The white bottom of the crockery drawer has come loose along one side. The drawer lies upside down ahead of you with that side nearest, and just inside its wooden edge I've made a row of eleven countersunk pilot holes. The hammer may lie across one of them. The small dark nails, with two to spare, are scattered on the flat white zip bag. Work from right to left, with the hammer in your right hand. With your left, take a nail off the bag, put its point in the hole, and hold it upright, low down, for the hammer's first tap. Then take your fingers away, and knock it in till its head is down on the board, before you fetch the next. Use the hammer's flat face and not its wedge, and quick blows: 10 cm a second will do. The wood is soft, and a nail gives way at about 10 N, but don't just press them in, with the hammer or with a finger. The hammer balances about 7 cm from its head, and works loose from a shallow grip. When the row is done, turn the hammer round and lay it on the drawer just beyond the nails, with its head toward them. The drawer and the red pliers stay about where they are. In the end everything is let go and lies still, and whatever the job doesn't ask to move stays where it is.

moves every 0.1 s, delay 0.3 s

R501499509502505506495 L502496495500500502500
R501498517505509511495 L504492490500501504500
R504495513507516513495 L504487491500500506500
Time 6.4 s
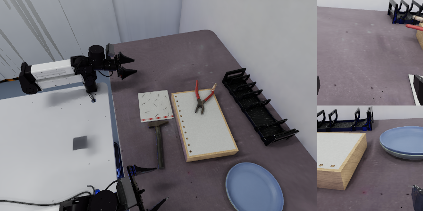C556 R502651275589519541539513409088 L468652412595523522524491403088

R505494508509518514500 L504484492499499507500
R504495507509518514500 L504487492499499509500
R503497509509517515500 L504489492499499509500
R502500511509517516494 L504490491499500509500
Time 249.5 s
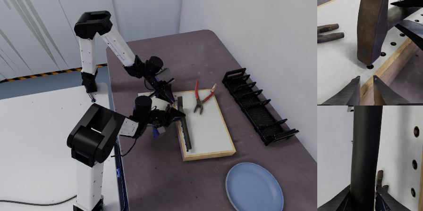C556 R526657342597518513481598507021 L515663363566538435430500428012

R494539497
R498509499
R501484502497498502490
R503474503496498502490
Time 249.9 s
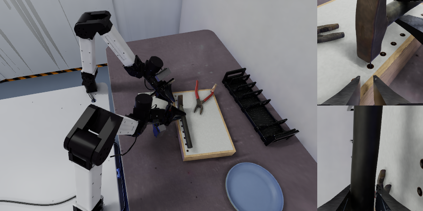C556 R526658342598517513481598508021 L515663363566538435430500428012

R501493502
R497520500
R494539497
R497509500
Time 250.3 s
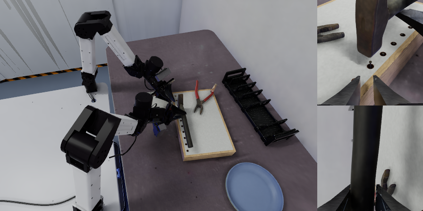C556 R526653342597519513480598506021 L515663363566538435430500428012

R501484502496499502490
R503474503495499502490
R501493502
R497521499
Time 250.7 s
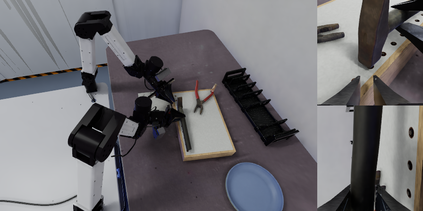C556 R526658342597518513481598507021 L515663363566538435430500428012

R494539497
R498509499
R501484502497498502490
R503474503495498502490
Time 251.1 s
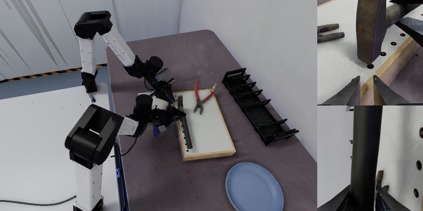C556 R526658342597518513481598507021 L515663363566538435430500428012

R501493502
R497520500
R494536497
R495524498
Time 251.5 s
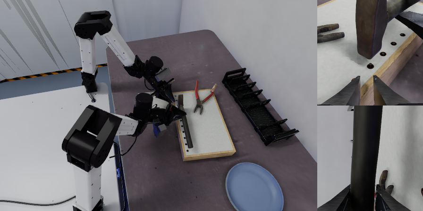C556 R527653342597518513481598506021 L515663363566538435430500428012

R498505500497499501490
R499497501495498503490
R500493501495498503490
R501490502497499502490
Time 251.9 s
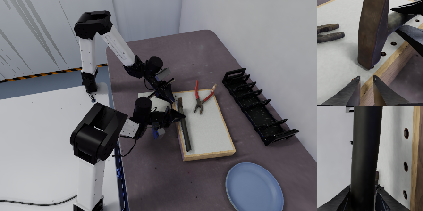C556 R526659342598517513482598510021 L515663363566538435430500428012

R502488503
R501488503
R501490502
R501490502
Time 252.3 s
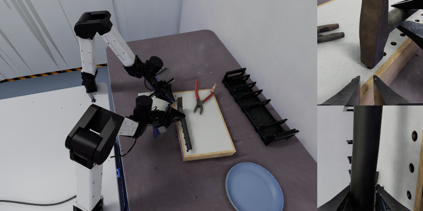C556 R526657342597520513479598504021 L515663363566538435430500428012

R502489502
R502489502
R501492502
R501495501
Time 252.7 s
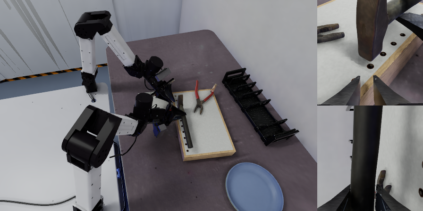C556 R526654342597520513479598504021 L515663363566538435430500428012

R500496501
R500496502
R500496502
R500496501
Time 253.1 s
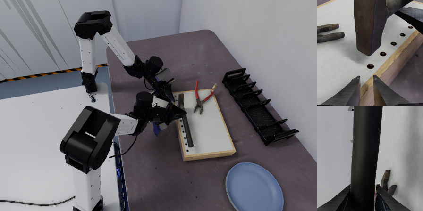C556 R527653342597520513479598504021 L515663363566538435430500428012

R500496501
R500498501
hold
hold
hold
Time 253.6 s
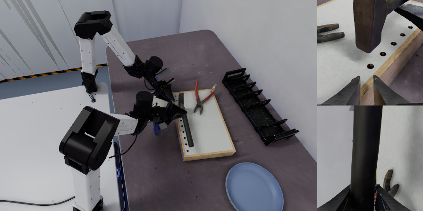C556 R527652342597520513479598504021 L515663363566538435430500428012

R498515499
R496529498
R494540496
R497506497
R501472499
R500491498497500500490
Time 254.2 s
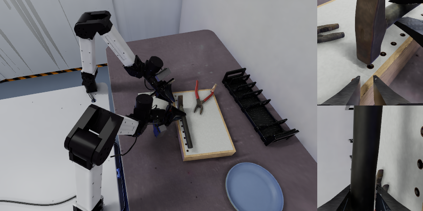C556 R526658342597519514480598506021 L515663363566538435430500428012

R499519499
R497541496497500501490
R497529495497500501490
R499493498497500501490
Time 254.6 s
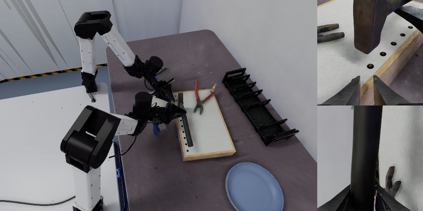C556 R526656343597518514480598507021 L515663363566538435430500428012

R500470498494499502490
R501475499496499501490
R501489500
R500506499497500501490
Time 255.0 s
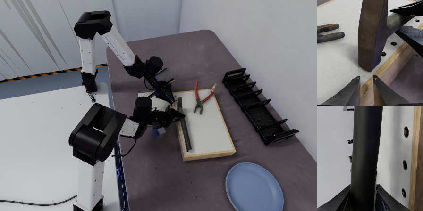C556 R526658342597519513480598506021 L515663363566538435430500428012

R500507498497500501490
R500505498
R500504498
R500504498
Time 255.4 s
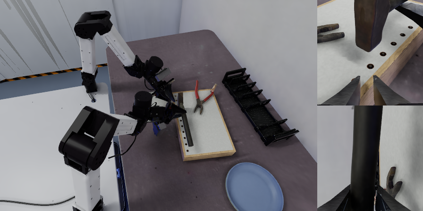C556 R526652342597519514480598506021 L515663363566538435430500428012

R500502499
hold
hold
hold
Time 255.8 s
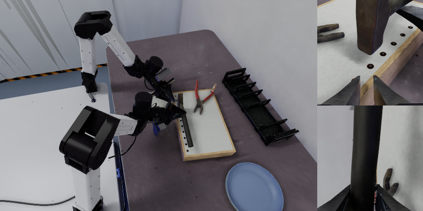C556 R526653342597519514480598505021 L515663363566538435430500428012

R500497504 L497499505497495505500
R500493508 L494498510495489510500
R499490511 L494500511494485514500
R498489511 L494504510493484516500
R498490510 L494505508493484516500
R499490509 L494505508493483516500
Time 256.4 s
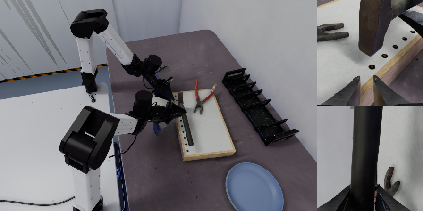C556 R526651344597520514480598504021 L513661365569540440438490422012

R500493506 L494505509493483516500
R500497502 L494505509493484516500
L493505509494484516500
L494504509494484515500
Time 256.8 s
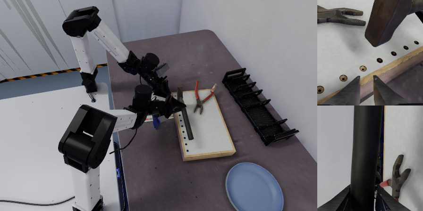C556 R526648348597519515480598504021 L512661368572547449456474414012

R500498500 L495503509493483515500
L495503509493483515500
L495502509494483515500
L495502509494484514500
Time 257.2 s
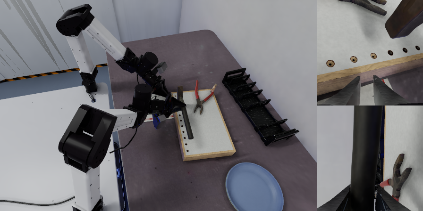C556 R526648348597520514480598504021 L509662371570558460483459411012

L495503509494484514500
L494504509494483515500
L494503509494483515500
L494503509494483515500
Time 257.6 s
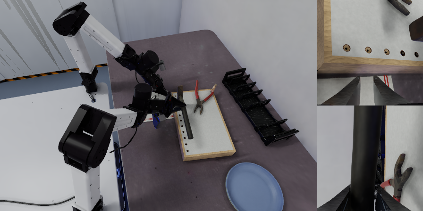C556 R526648348597519514480598504021 L508662373567567466505451413012

L494504510494484514500
L494505510494484514500
L494505510494483515500
L494504510494483515500
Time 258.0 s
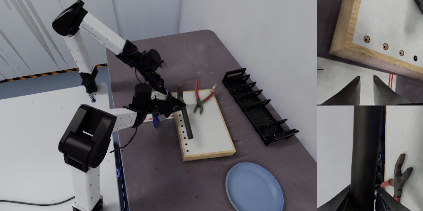C556 R526648348597519514480598504021 L506663376559576473532447422012

L493505511495483515500
L493506511495483515500
L494506510495483515500
L494506510495484515500
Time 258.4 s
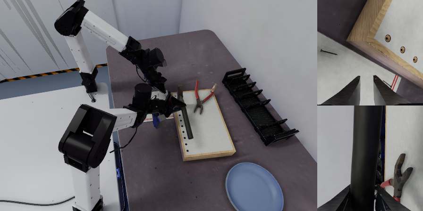C556 R526648348597519514480598504021 L504664379550583476556448435012

L493506509494484515500
L492506508494484515500
L493506507494484515500
L493506507494484515500
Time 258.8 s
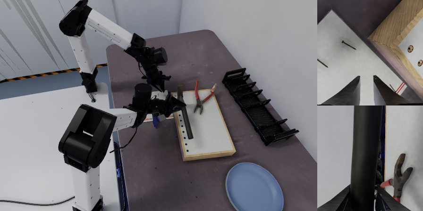C556 R526648348597519514480598504021 L503666382537590478578457455012

L493507506494484516500
L493507506494484516500
L493507506494484516500
L493508505494484516500
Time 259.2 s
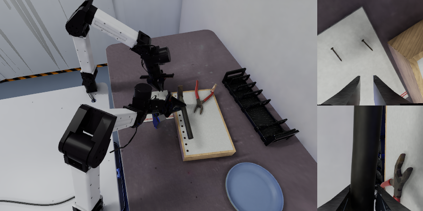C556 R526648348597519514480598504021 L501667384524594476592470476012

L493508504494485516500
L492508504494485516500
L493509504496488512500
L494509503498492508500
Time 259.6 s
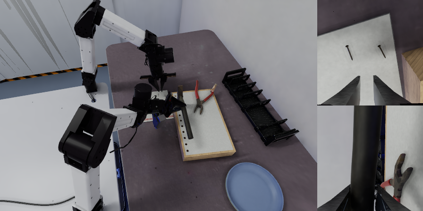C556 R526648348597519514480598504021 L500670385514595471599484494012

L495509502499495506500
L496509503499495506500
L496510503499495506500
L496507503500496505500
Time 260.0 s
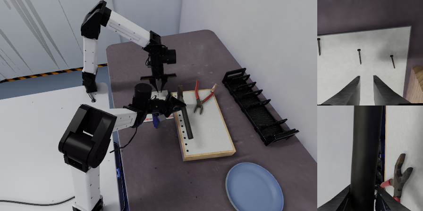C556 R526648348597519514480598504021 L499673386506594467600497509012

L497504502500498503500
L497502502
L497502502
L497502502
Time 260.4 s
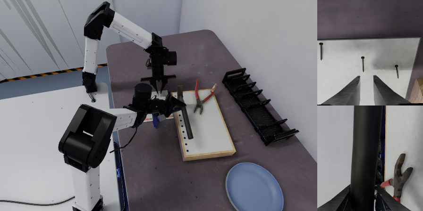C556 R526648348597519514480598504021 L499675387504594465599501513012

L497502502
L497502502
L498501501
L499501501
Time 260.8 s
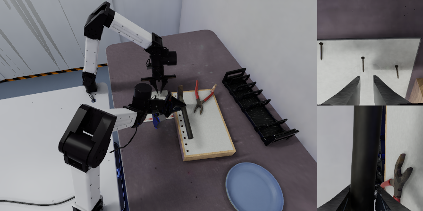C556 R526648348597519514480598504021 L499675387503594465599502514012

hold
hold
hold
hold
